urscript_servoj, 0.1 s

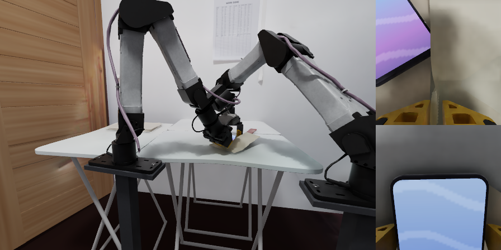R joints 39 136 109 -57 8 42, 384 14 15, 16 -4 -99, -5 -100 3, 71. L joints -51 94 33 10 -10 -13, 251 18 18, 53 -35 -77, -56 -83 -1, 8. Camera -387 -21 221, 94 27 -20, 28 -96 0
servoj([0.6857, 2.3689, 1.8978, -0.9973, 0.1387, 0.7279]) # right
rq_move(63) # right
servoj([-0.8901, 1.6436, 0.5701, 0.1740, -0.1817, -0.2223]) # left
rq_move(233) # left

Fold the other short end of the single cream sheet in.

servoj([0.6810, 2.3727, 1.9959, -1.1038, 0.1741, 1.0394]) # right
rq_move(98) # right
servoj([-0.8961, 1.6477, 0.5775, 0.1834, -0.1947, -0.2245]) # left
rq_move(255) # left
